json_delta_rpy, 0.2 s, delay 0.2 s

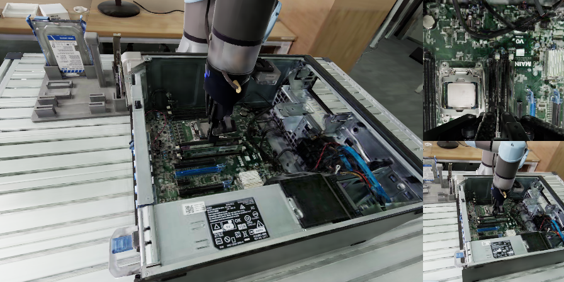R 391 -63 72, 0 0 -100, 100 -1 0, 4. Camera 692 -204 410, -62 28 -73, 26 95 15

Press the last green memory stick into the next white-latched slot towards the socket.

{"arm": {"position": {"x": -9.4, "y": -3.0, "z": 20.8}, "grip": 0.51}}
